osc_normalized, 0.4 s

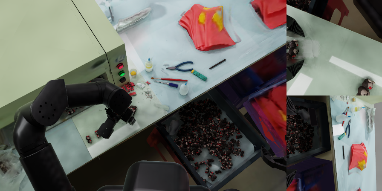R 261 -436 201, 76 31 -58, 39 -92 2, 94. L 399 112 21, 10 -7 -99, 56 83 -1, 44. Camera 51 16 1142, 38 2 -92, 1 -100 -2

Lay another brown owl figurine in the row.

[0.000, 0.000, 0.000, 0.000, 0.000, 0.000, -1.00, 0.000, 0.003, -0.028, 0.000, 0.000, 0.000, 0.07]
